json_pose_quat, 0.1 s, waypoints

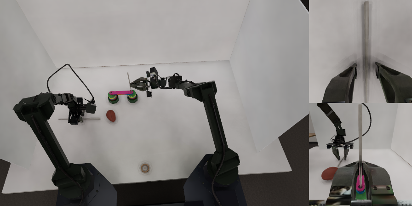R 472 65 136, 2 100 0, 100 -2 -1, 4. L 360 362 12, 0 0 -100, -100 8 0, 32. Camera -146 -17 960, 51 -3 -86, -8 -100 -1
{"right": {"position": [0.472, 0.065, 0.136], "rotation": [0.498, -0.509, -0.492, -0.501], "gripper": 0.004}, "left": {"position": [0.360, 0.362, 0.012], "rotation": [0.001, -0.677, 0.736, 0.001], "gripper": 0.032}}

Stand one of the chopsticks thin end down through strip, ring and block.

{"right": {"position": [0.471, 0.065, 0.136], "rotation": [0.503, -0.508, -0.490, -0.499], "gripper": 0.030}, "left": {"rotation": [0.003, -0.681, 0.733, 0.005], "gripper": 0.000}}
